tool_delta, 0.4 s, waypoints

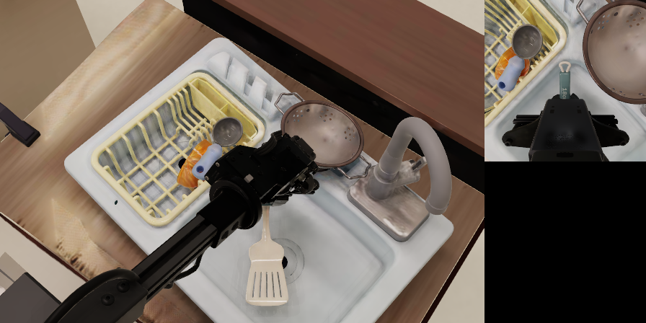R 28 655 275, -7 97 21, 100 7 1, 12. Camera 746, 0 90 44, 100 0 0

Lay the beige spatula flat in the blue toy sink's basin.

R476511516498484483488
